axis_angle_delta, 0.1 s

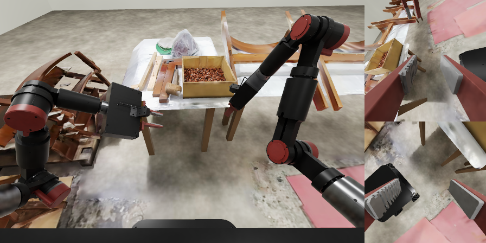R 537 -185 191, 21 25 -95, 76 -64 0, 70. L 455 80 211, 27 -76 -58, -91 0 -42, 32. Base. Head 0 47. Camera 104 -1 580, 68 1 -73, 0 -100 -1

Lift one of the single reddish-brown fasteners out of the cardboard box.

right position: 0.0 0.0 0.0; rotation: -0.85 0.19 0.50 0.1
left position: 0.0 0.0 0.0; rotation: -0.31 -0.47 0.82 0.1; gripper: 3.1
base: 0.6 0.0 0.0
